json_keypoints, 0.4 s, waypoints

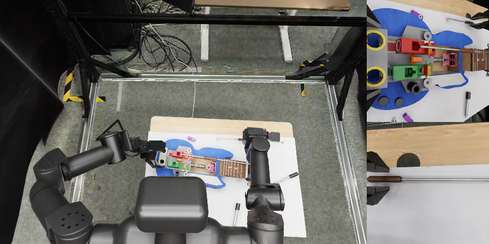R 479 -361 32, 18 0 -98, -98 3 -18, 23. L 349 68 124, -7 -61 -79, -99 11 0, 88. Camera 59 -16 1364, 36 -1 -93, 3 -100 2
{"right": {"points": [457.3, -361.0, 149.9, 499.8, -361.3, 35.7, 457.9, -359.9, 28.1]}, "left": {"points": [357.3, 141.1, 218.9, 295.5, 74.6, 123.7, 402.8, 62.2, 123.9]}}

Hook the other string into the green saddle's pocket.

{"right": {"points": [461.6, -360.2, 134.7, 503.6, -360.6, 20.4, 462.3, -359.2, 12.9]}, "left": {"points": [357.3, 141.1, 218.9, 315.9, 72.3, 123.7, 382.4, 64.6, 123.8]}}
